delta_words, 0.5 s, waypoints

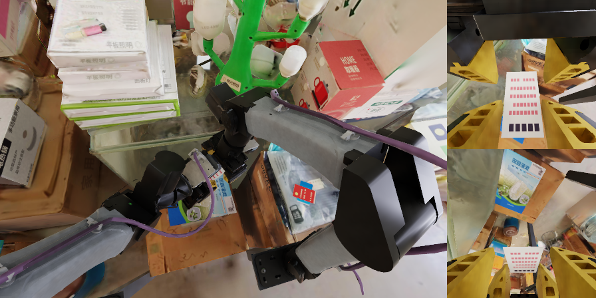R 52 554 198, -18 97 -15, 62 -1 -79, 65. L 17 551 169, 63 61 49, 62 0 -79, 45. Camera 615, 11 91 41, 99 -12 0

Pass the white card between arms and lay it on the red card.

R right 1 down 1 tipaway 0 close 13 L right 0 tipaway 0 close 4
